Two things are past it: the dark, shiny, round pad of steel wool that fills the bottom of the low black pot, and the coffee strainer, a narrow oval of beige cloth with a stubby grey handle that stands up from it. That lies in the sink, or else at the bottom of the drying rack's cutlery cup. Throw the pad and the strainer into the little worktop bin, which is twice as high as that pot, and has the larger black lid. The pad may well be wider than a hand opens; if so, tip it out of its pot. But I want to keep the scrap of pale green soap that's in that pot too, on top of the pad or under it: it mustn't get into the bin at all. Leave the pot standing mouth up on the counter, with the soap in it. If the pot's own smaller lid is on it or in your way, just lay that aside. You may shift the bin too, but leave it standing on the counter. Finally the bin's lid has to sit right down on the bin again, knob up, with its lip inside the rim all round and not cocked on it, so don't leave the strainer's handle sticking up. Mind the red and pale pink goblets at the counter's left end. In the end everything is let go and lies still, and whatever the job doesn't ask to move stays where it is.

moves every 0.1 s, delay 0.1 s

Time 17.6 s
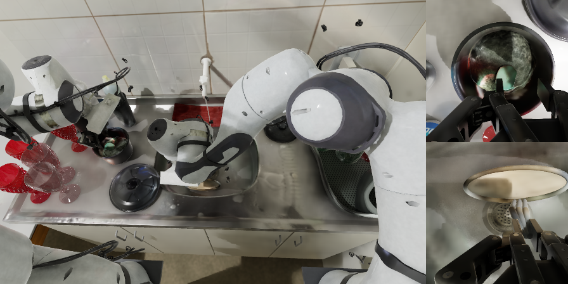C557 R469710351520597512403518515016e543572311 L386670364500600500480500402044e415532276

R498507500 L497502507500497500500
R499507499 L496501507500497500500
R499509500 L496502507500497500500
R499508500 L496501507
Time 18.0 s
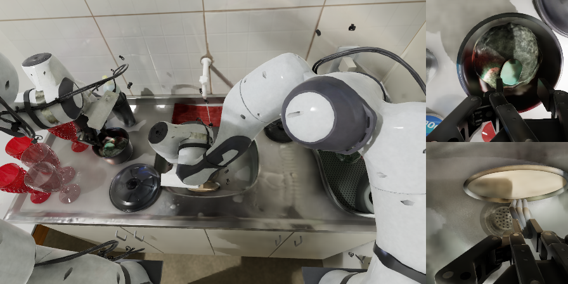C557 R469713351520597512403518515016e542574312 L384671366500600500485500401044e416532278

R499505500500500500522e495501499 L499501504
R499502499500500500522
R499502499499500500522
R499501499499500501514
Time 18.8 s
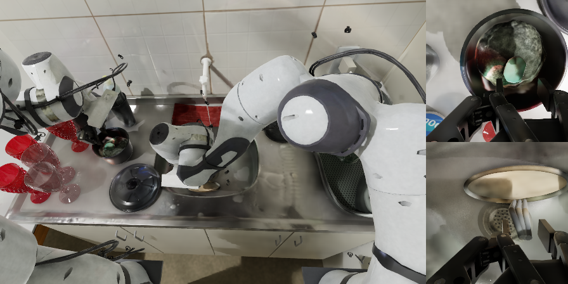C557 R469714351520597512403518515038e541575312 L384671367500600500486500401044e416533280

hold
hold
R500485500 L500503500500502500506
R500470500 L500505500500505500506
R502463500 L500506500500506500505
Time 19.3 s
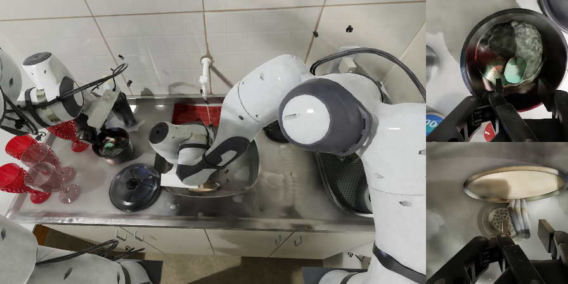C557 R468711352519597512403517515038e542573311 L384671367500600500484500401048e416533280

R507466497 L500506500500506500500
R510470495 L501506499500506500500
R511470496 L501506499500506500500
R513468495 L501506499500506500500
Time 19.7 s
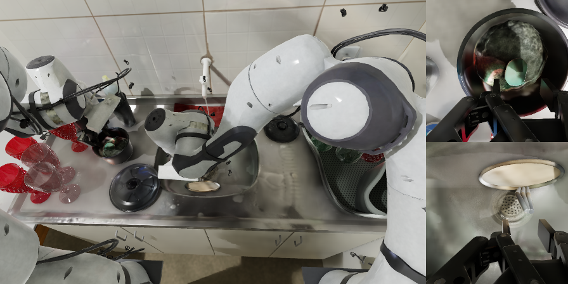C557 R470697351519597512403518515038e547563307 L384674367500600500475500403050e416534282

R515470494e510473480 L500506500500506499500
R517472494e509474479 L500506500501506499500
R516471494 L500506500501506500500
R515473493 L501505499500506500500
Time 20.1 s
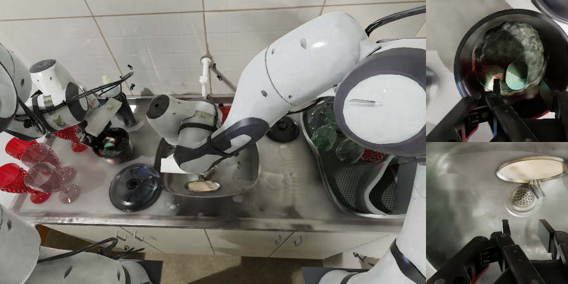C557 R476684350520597512403518515038e552553299 L384677367501600500466500406050e416535284

R515474495 L501505499500505500500
R510484496 L499503500
R507488496 L500507500
R507489496 L501510500
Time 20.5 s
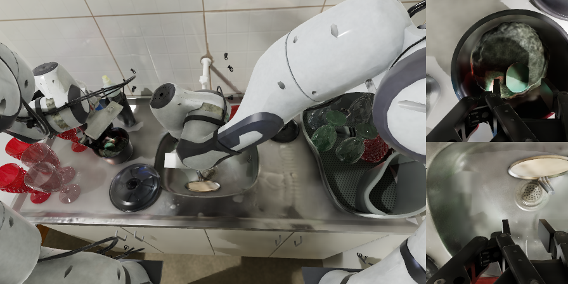C557 R481675348519597512403518515038e556545293 L384678367501600500461500408050e416535286

R509485498 L501512500
R508487497 L500509500
R505492497 L500506500
R504494498 L500505500
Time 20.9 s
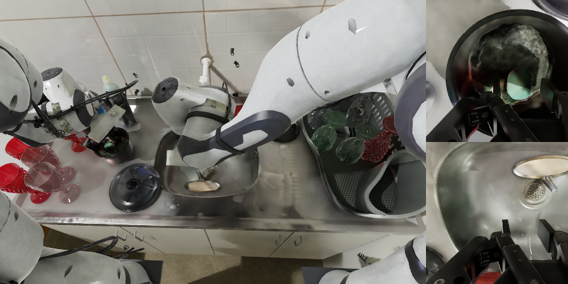C557 R484670348519597512403518515038e558542289 L384683367501600500461500408050e416537289

R504493498 L500505500
R504493498 L500504500
R505493498 L500504500
R504495498 L500503501
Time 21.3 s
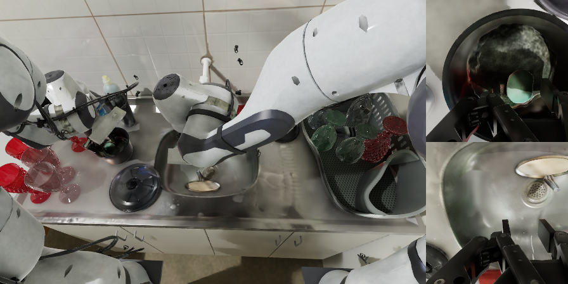C557 R485668347519597512403518515038e558541287 L384685367501600500461500408050e416538290

R502498499 L500502501500500500460
L500501501500500500460
L500500500500500500460
L500501499499500500462
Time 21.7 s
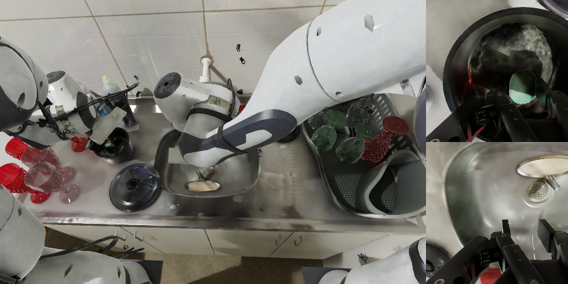C557 R486667347519597512403518515038e559540285 L384685367500600500461501408034e416538291

L500501499499501500470
L500500499500501500471
L500500499500500500471
hold
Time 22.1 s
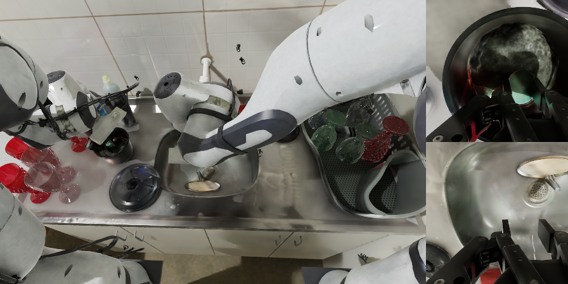C557 R486667347519597512403518515038e559540285 L384685367501600500460500408029e416538291

hold
hold
R513495497500501501540 L502485499
R526489494500502502540 L503470500
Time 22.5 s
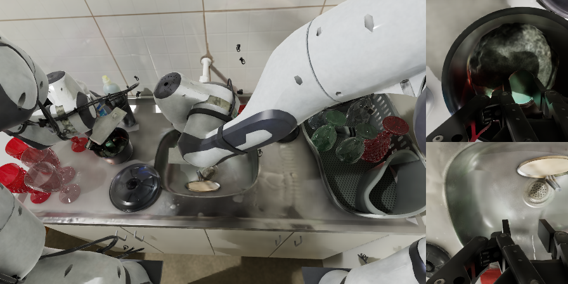C557 R486667347519597511403518515039e559539284 L384685367501600500460500408029e416538290

R534485492500502502540 L508465500500499500490
R531486491500501502539 L511473500
R528488491500501502530 L517486501
R531487493500501503521 L519489502500499501490
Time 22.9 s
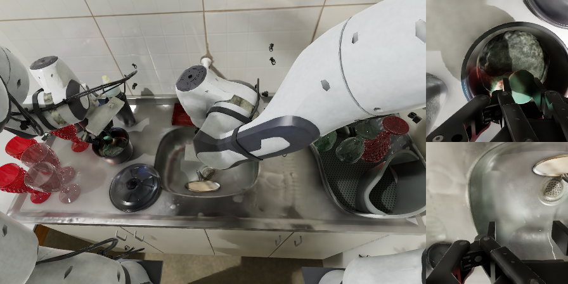C557 R499662345517598511403515518071e561533271 L388673368501600500461501408029e416533281

R531487492500501503512 L521493502
R529487491500502503500 L522498502500498500490
R529488491 L523501502
R529488493500501502500 L524501503
